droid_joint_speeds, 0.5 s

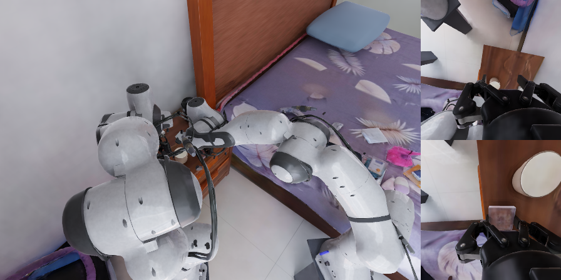R joints 49 54 -7 -73 5 124 90, 533 200 14, -1 -5 -100, 76 65 -4, 69. L joints -1 -20 13 -149 6 129 41, 400 393 209, 0 0 -100, 57 82 0, 89. Camera -208 215 1053, 62 -5 -79, -7 -100 0

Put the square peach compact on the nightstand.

[0.00, 0.02, 0.00, 0.01, 0.00, 0.00, 0.02, 0.68, 0.00, 0.00, 0.00, 0.00, 0.00, 0.00, 0.00, 0.00]
